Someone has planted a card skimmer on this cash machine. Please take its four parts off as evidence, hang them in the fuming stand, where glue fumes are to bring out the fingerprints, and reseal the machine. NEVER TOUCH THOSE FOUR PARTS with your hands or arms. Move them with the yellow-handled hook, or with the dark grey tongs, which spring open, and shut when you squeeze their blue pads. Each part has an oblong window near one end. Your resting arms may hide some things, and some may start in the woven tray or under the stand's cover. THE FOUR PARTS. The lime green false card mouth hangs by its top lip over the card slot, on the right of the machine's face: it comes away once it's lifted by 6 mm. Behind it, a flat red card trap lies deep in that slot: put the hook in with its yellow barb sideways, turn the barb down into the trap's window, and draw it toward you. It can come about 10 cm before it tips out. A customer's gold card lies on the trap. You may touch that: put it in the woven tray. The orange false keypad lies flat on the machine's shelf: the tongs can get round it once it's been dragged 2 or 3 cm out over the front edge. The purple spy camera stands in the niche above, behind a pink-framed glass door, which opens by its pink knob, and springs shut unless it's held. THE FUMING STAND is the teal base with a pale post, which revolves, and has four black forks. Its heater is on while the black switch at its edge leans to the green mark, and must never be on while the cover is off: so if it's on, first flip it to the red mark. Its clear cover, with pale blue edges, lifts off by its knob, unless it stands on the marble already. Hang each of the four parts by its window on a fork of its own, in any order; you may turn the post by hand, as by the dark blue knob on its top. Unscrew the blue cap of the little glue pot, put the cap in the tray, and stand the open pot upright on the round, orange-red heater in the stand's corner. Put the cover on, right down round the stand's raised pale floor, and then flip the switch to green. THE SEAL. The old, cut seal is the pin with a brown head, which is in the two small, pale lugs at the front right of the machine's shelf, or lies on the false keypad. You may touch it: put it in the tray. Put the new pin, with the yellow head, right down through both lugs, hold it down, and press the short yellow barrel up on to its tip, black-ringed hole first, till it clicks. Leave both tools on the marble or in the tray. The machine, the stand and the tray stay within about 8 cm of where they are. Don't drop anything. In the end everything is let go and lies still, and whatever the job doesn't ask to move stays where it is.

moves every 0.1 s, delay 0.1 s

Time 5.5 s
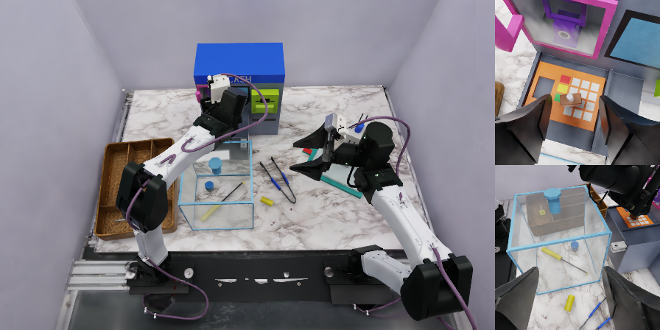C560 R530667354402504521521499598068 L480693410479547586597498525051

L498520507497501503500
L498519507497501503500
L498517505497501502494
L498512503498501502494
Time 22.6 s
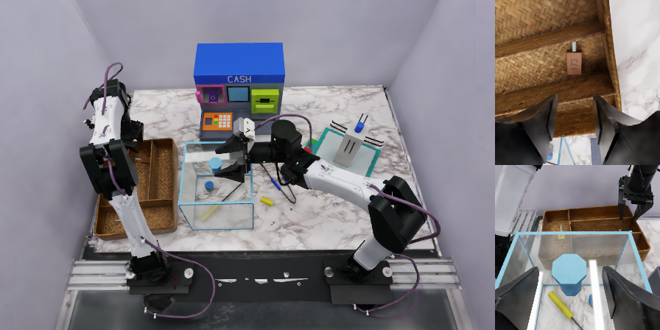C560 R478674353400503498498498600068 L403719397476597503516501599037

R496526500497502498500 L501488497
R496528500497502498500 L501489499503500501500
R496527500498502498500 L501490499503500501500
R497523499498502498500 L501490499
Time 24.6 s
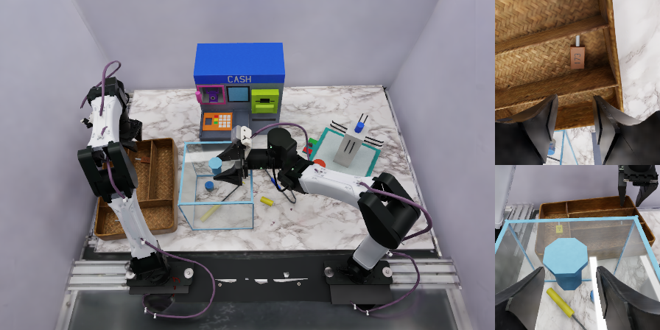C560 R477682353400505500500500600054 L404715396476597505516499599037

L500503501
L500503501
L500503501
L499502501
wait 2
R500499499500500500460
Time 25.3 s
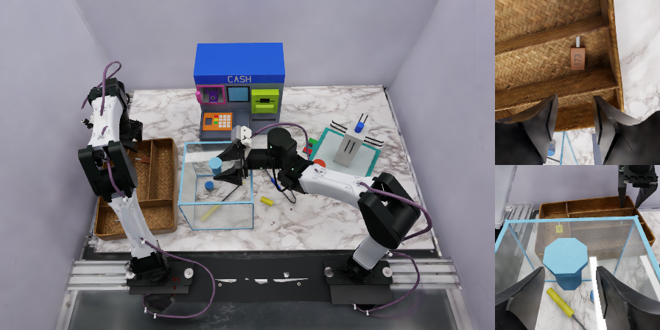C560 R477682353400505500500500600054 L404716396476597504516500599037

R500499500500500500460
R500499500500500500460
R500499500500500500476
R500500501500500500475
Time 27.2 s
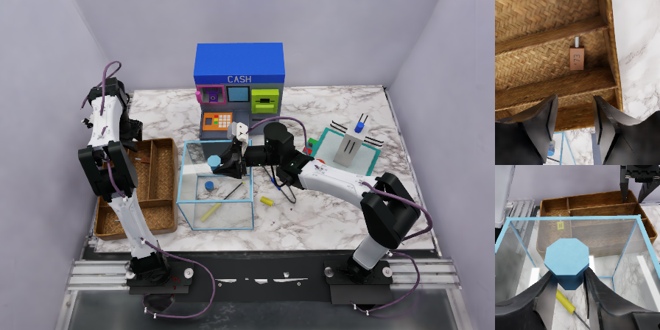C560 R476681353401511500500503600026 L403716396476597504516500599037

R510424492506503509490
R510428492507502511490
R513417493510503513490
R510419495511503515490
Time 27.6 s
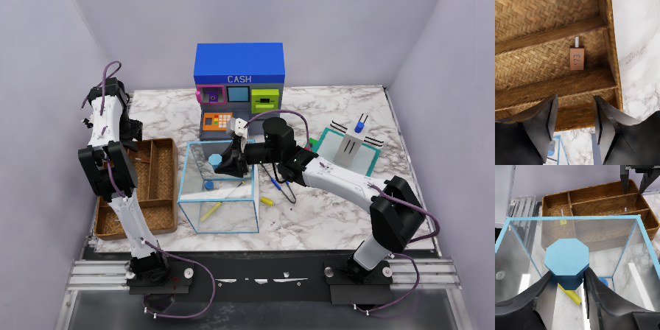C560 R478678353401516501503508600026 L403716396476597504516500599037

R509420495512502515490
R507422495513501516490
R505422496514501517490
R504423497514501518490
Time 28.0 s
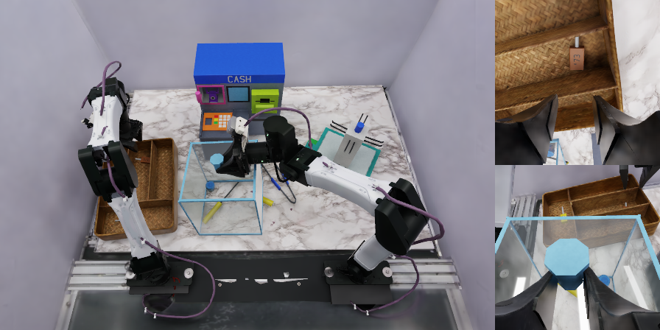C560 R479677352402519503505510599026 L403716396476597504516500599037

R504423497515501518490
R504425496515500518490
R504431496514500516490
R512435498512503513490
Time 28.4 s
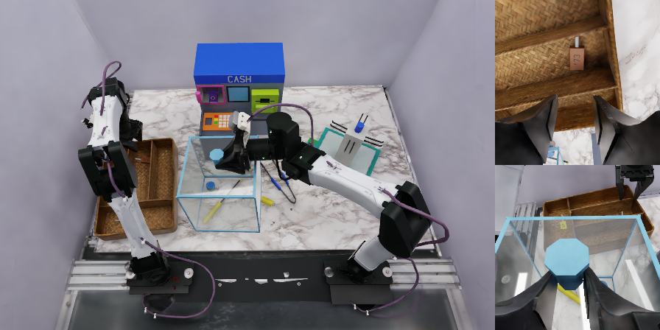C560 R479669352401514504505507600026 L403716396476597504516500599037

R520445500509507509490
R523458504505510506490
R527464506502512503490
R528467511501514501490
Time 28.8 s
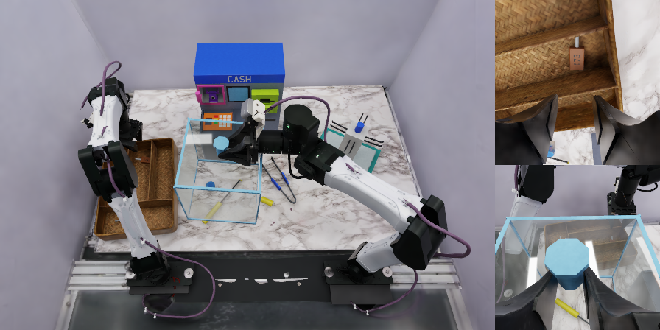C560 R484651349400504508508499600026 L403716396476597504516500599037

R527469514501515500490
R529469516501516500490
R530470517502517500490
R529473517501517500490
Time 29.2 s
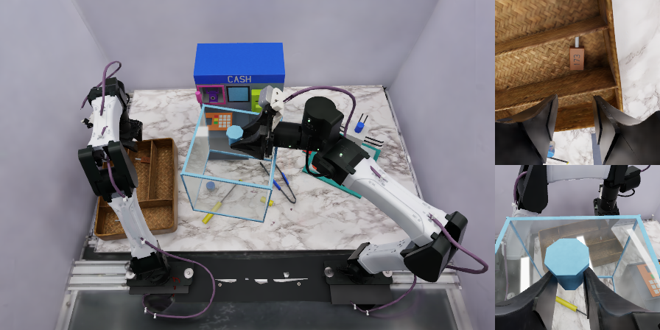C560 R493639349402503519519500598026 L403716396476597504516500599037

R531475520501518500490
R532476523501519500490
R531479524501518500490
R533480528501519500490
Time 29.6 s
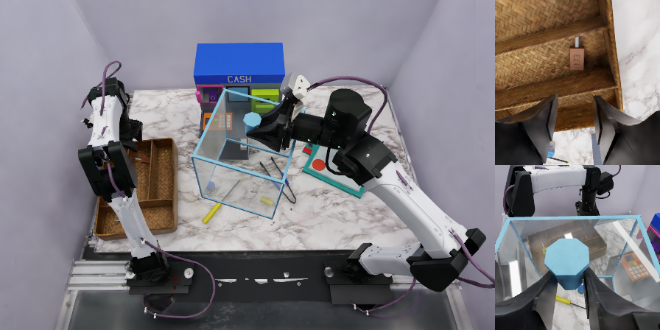C560 R504630351405503532532500595026 L403716396476597504516500599037

R534480529502520500490
R532481529502519500490
R533481530502520500490
R534479531502520501490
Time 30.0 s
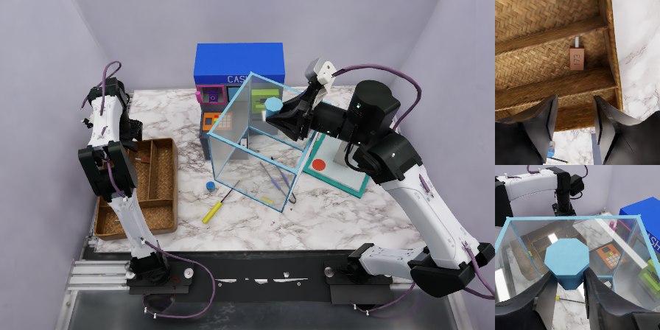C560 R515623355412504548548500588026 L403716396476597504516500599037

R533480531502519501490
R535480532502520501490
R536480532503520500490
R533482532502519500490
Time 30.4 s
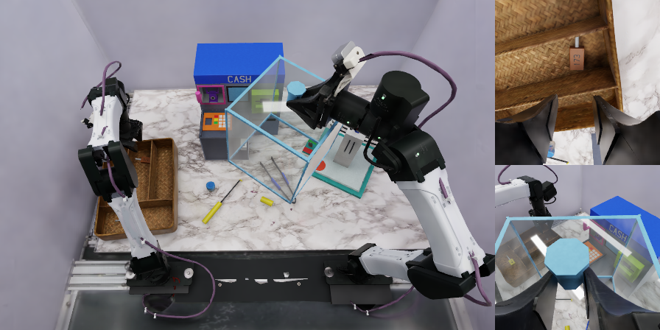C560 R526616360422503562562500578026 L403716396476597504516500599037

R535485535502519500490
R535489539502519500490
R532495542501517499490
R533499546501517499490
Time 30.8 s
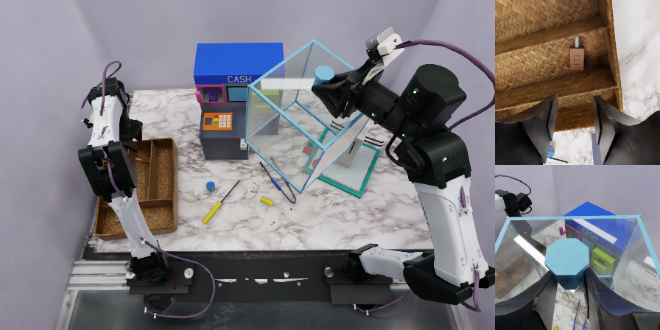C560 R539608362433500574574499567026 L403716396476597504516500599037

R534500547501517499490
R533500547502516500490
R536498546503515500490
R537496546504515500490
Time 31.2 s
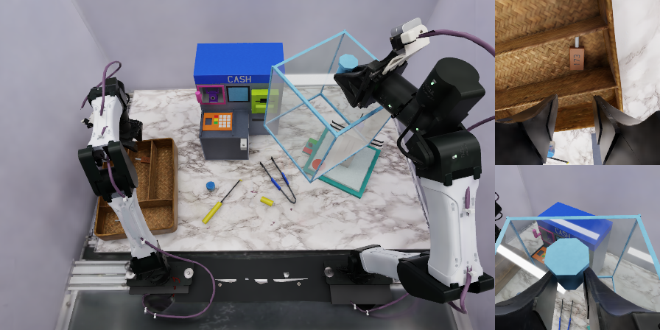C560 R551606368446501584584499554026 L403716396476597504516500599037

R537494544504514500490
R537492544505514500490
R538491544506513500490
R537492544506512500490
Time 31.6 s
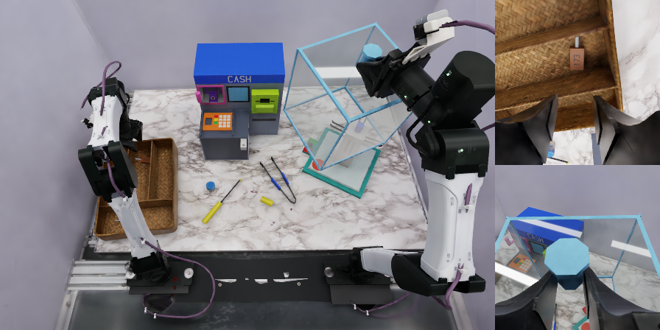C560 R564605374461500592592500539026 L403716396476597504516500599037

R538492545508511500490 L514500494500500498500
R538489545510510500490 L528501488499500496500
R539487545512509500490 L541502481499500493500
R529488540511506500490 L538498484500500494500
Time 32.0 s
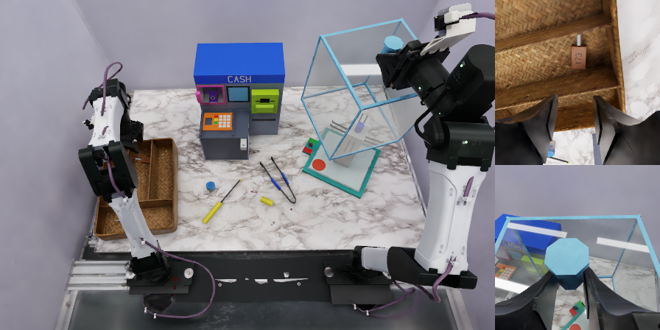C560 R576604379472499596596501528026 L406718394477597502516501599037

R530489541512505500490 L541494485502499493506
R532492544513505500490 L542494485503498492506
R538493547514505500490 L548498480501498490500
R533498545511505499490 L541499484501499491500
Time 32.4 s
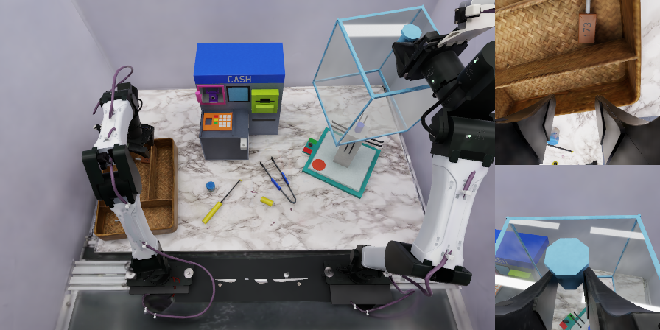C560 R583600382478491597597501522026 L416717390480598502516501599042

R537500547512505499490 L541499485501499491500
R538501547512505499490 L542501483501498491500
R543500548514506500490 L547503479500498490500
R544501550514506500490 L553502477500499490500
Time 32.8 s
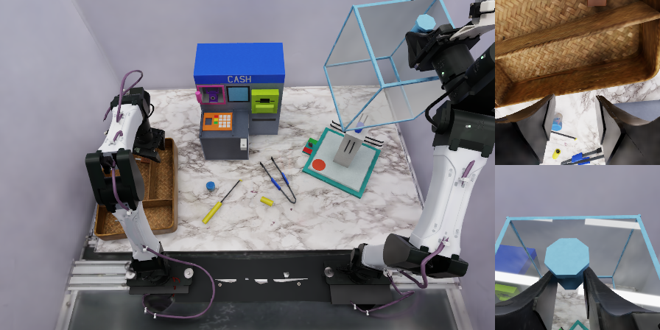C560 R591599389482484597598501518026 L426717385485599502516501599042

R544502551515507499490 L553502478501499490500
R542505550514506499490 L553503478501498490500
R533505542512505498490 L540503482500497492500
R532508542511505498490 L540504483500497492500
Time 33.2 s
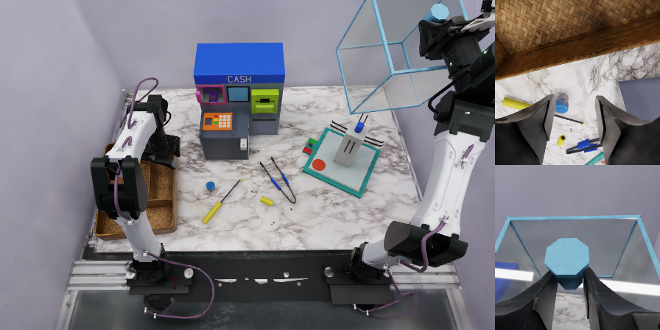C560 R601599398486476596599501514026 L440718379491600502518500598042

R531510543511506498490 L541507482500497492500
R533512546512506498490 L547509476499498492500
R531513541510506499490 L539506480499498493500
R533517544509507499490 L539505481500497493500
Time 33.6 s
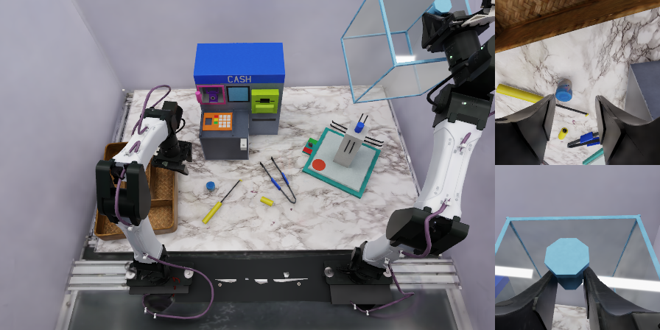C560 R605600406487471595599500514026 L451720375494600501517500598042

R535519544509508499490 L539507481500497493500
R536518547510508499490 L545510475498497493500
R533513538510509499490 L538508479498498494500
R534513538510509499490 L524504486499497494500
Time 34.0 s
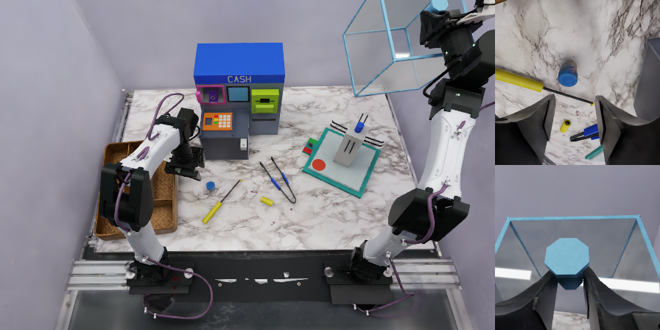C560 R610607417487471595599501514026 L462722370497600502518499598042

R533510537511510499490 L510502492499496495500
R531503533513510498490 L504501492499497496500
R530506534512510497490 L503501492498498497500
R527511533510510497490 L503501491498499497500
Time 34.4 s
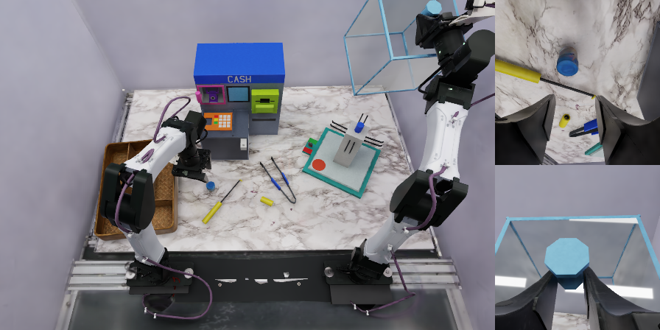C560 R615616427490473596599503512026 L466722369499600503516498599042

R523510528509509496490 L502501492498499497500
R519515526506508495490 L502500494
R516520525504508495490 L502500497
R512520523503507494490
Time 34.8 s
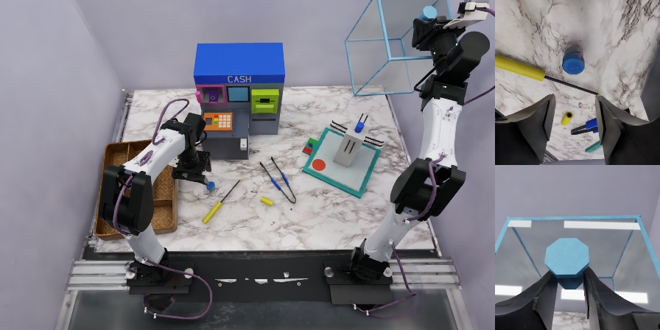C560 R620625435492476597599504509026 L466722367501600501515498599042

R510525525501507494490
R508532527499506495490
R509537528497506495490
R510543529496506496490
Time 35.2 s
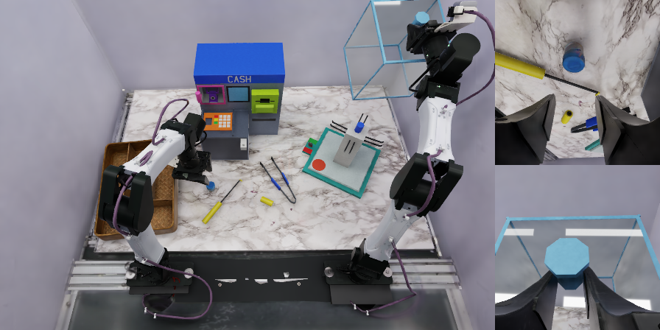C560 R619632439492481598600503508026 L467722367502600501515499599042

R511547530495506496490
R511545529495506496490
R510545529495506495490
R509543529495506495490
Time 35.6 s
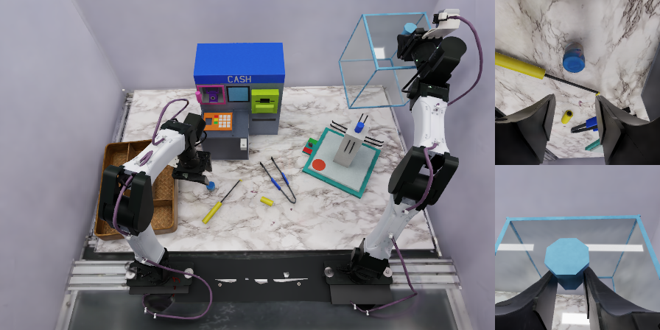C560 R619646445493491599600504508026 L467722367502600501515499599042

R508538527497505495490
R508525521500504494490
R508519518501504494490
R508513516502504494490
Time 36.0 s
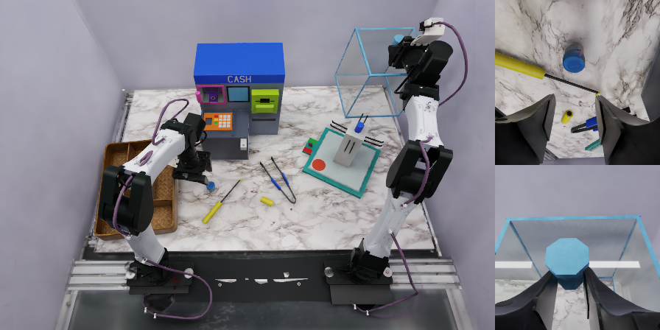C560 R620660451494501600600504506026 L467722367502600501515499599042

R508509516503504494490
R506509516504503494490
R505511515503502495490
R505512515503502495490
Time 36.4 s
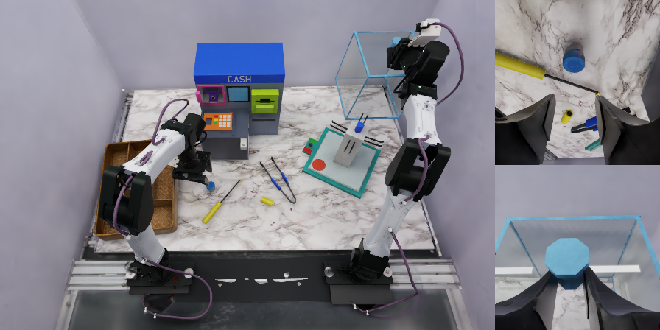C560 R620663453495504600600503505026 L467722367502600501515499599042

R505512514503502495490
R505511514503502495490
R505510513503502495490
R505508513503502495490
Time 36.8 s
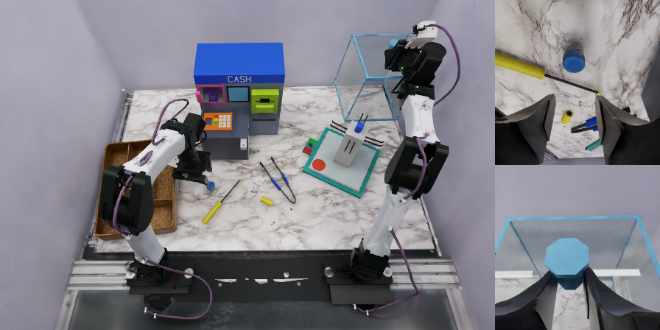C560 R620666455495506600600503505026 L467722367502600501515499599042

R505505511504502495490
R505503510504502495490
R505502509505502496490
R505501509505502496490
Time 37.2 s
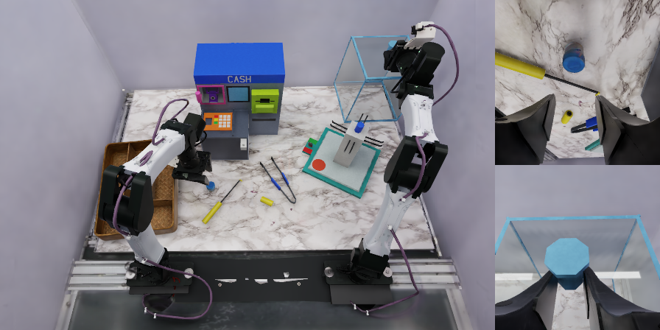C560 R620668455495507600600503505026 L467722367502600501515499599042

R505501509505502496490
R505501509505502496490
R504500508505502496490
R504497506506502496490
R502491504506501496490
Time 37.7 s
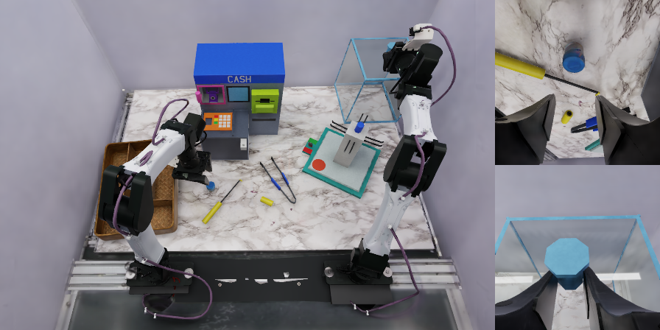C560 R621671457496509600600502504026 L467722367502600501515499599042

R501485501507500497490
R500485500506500498490
R499487500505500499490
R499488499504500499490
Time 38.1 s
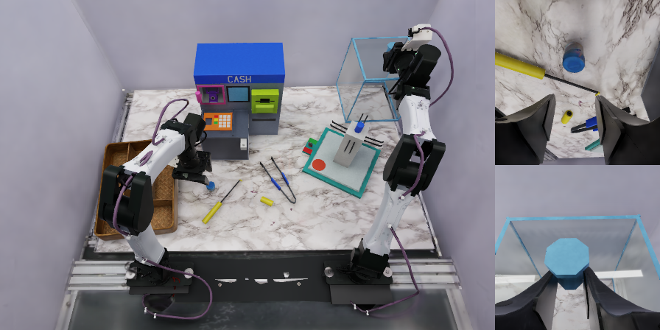C560 R622671458497507600600500503026 L467722367502600501515499599042

R499489499504500499490
R499489499504500499490
R499497499503499499490
R500505499
R499513499501499499490
R500519498
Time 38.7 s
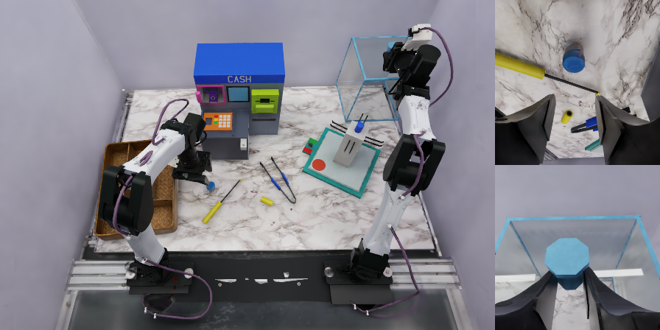C560 R622671458497506600600500503026 L467722367502600501515499599042

R500517498
R500514498
R500509499
R500506499503499499490
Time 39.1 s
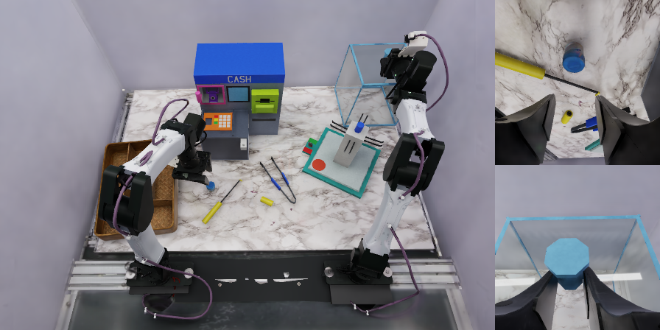C560 R622677457497508600600501503026 L467722367502600501515499599042

R500504499503499499490
R500506499
R500508499
R500511499
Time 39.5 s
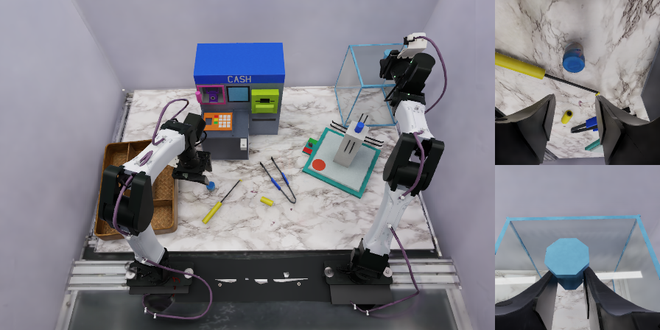C560 R622678457497507600600500503026 L467722367502600501515499599042

R500512499
R500510499
R500507499
R500505500
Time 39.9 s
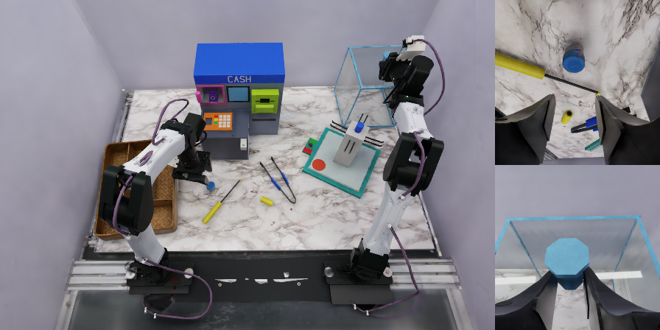C560 R622680457497507600600500503026 L467722367502600501515499599042

R500505500
R500505499
R500506499
R500505499
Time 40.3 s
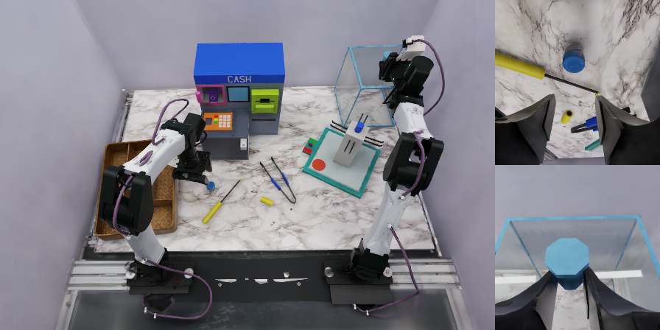C560 R622680457497507600600500503026 L467722367502600501515499599042

R500502500
R500497501
R500496501
R500496501
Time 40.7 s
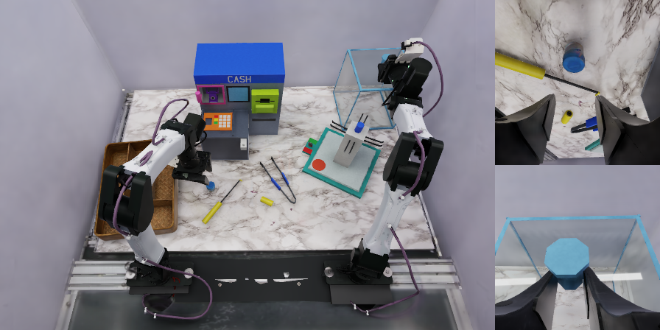C560 R621682457496508600600500504026 L467722367502600501515499599042

R500497501502500500514
R500497500501500500507
R500498500501500500539
R501508498496501501529
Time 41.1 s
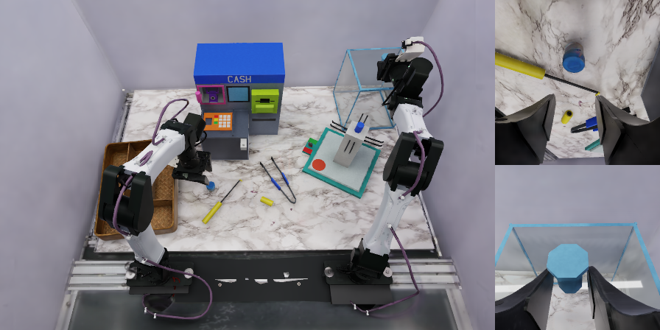C560 R621679457496504600600499504038 L467722367502600501515499599042

R501511498495501502523
R500525498489501503500
R501537499485501505500
R501544500483501505500
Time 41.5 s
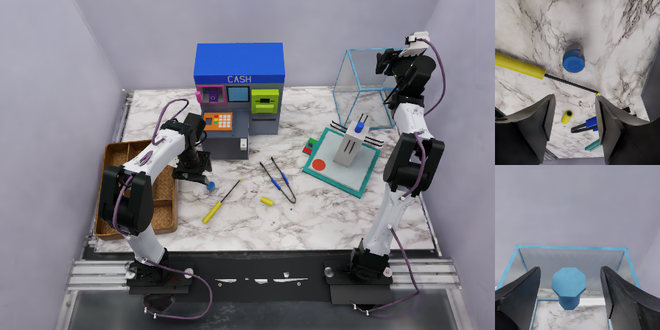C560 R621670457496492600600494504064 L467722367502600501515499599042

R502546500482501506500
R501545500483501506500
R501545500483501505500
R501542500484501505500
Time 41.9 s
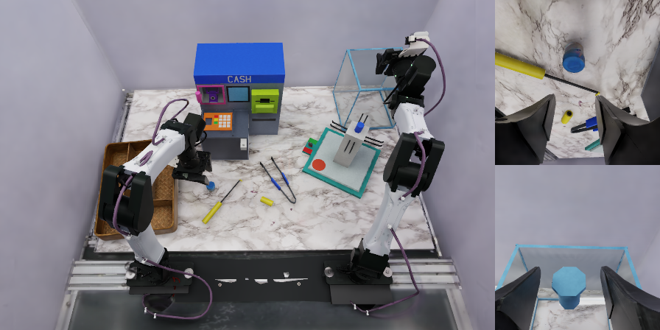C560 R621671457496493600600495504064 L467722367502600501515499599042

R501540500485501505500
R501535499487501504500
R501531500489501504500
R501526500491501503500
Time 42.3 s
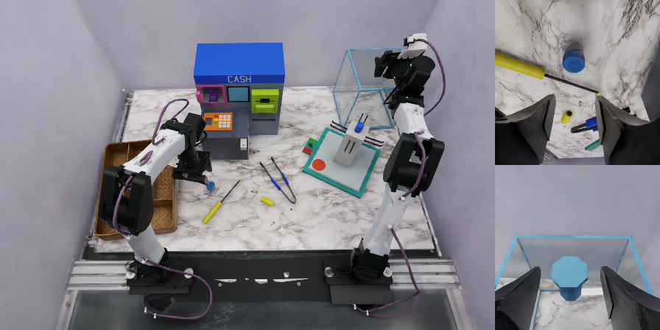C560 R621675457496500600600497504064 L467722367502600501515499599042

R501521500493501502500
R501516500495500501500
R501511501
R501507501
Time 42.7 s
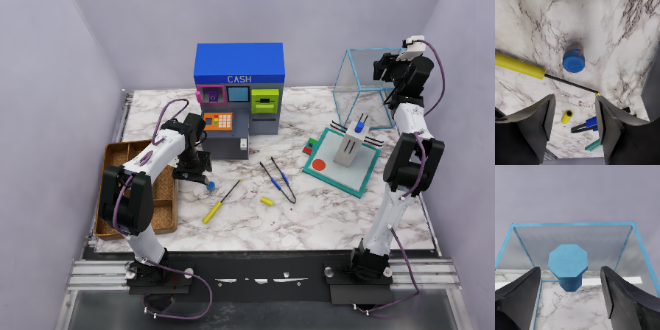C560 R621680456496506600600500504064 L467722367502600501515499599042

R500503501
hold
R499495500
R499495500
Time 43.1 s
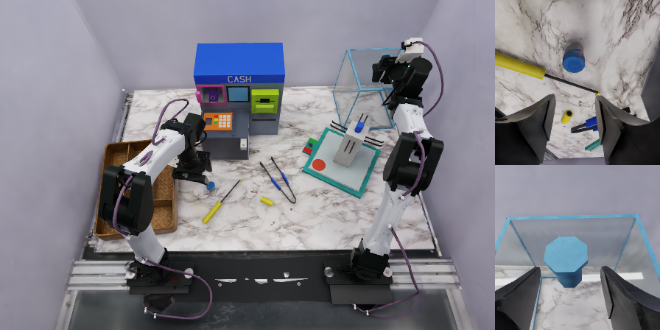C560 R621682457496508600600500504064 L467722367502600501515499599042

R499495500
R500495500
R500495500
R500495500
R499495500
R500485492 L500509500
R501475485 L501517499
R501466478 L501524499
R499459473 L501525501
R499459473 L502518504
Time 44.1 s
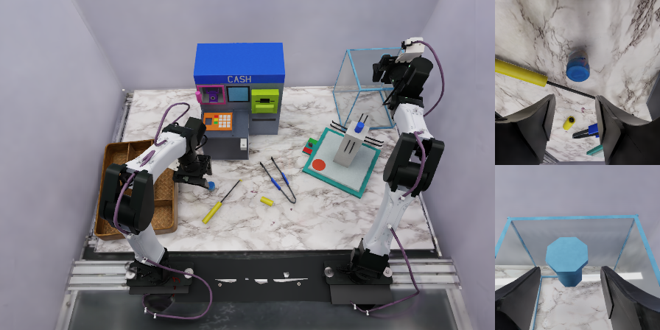C560 R621680455497508600600500503064 L466727366501600499515501599042

R499469478 L503516505
R498484485 L504515505
R498500490497499501500 L503515503
R498506492496499502500 L503511503
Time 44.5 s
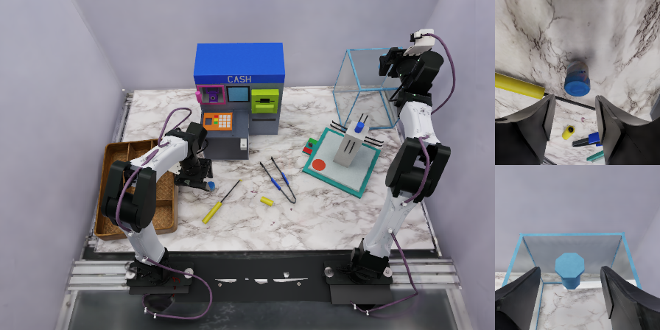C560 R621669451497504600600498503064 L466733366501600500515500599042

R498505492497499502500 L502509503
R498504492497499501500 L503507503
R498501493 L502509502
R499494494 L502510501
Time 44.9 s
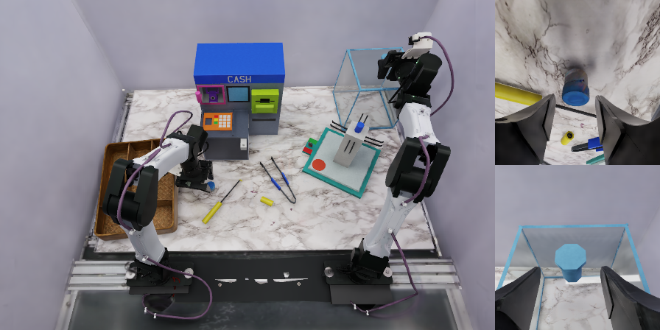C560 R621673451497507600600500503064 L466736366502600500515499599042

R499488496 L502510501
R499489497 L502508502
R500495499 L502505502
R500502501 L502502502
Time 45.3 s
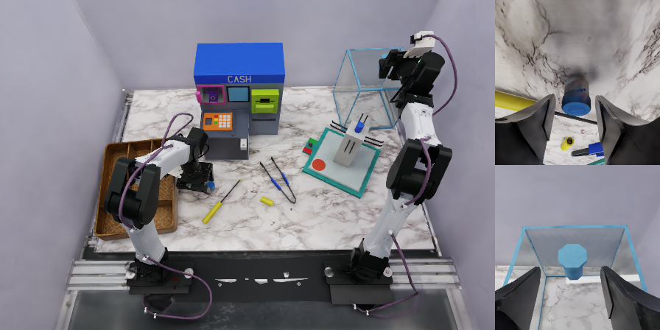C560 R621670449496506600600499504064 L466739366502600500515499599042

R501505502 L502501501
R501506502
R501505502
R501505502
